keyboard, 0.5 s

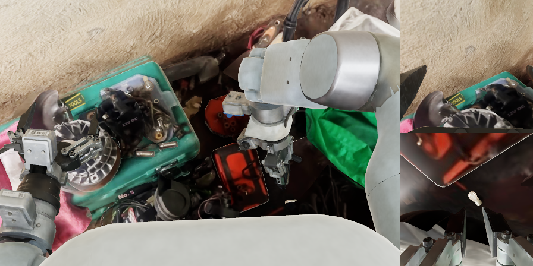R 181 1149 275, 23 85 -48, 42 36 83, 20. L -220 836 332, 9 28 96, 100 -2 -9, 101. Camera 1207, 0 95 32, 100 0 0

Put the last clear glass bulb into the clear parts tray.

R> d3 f9 s5
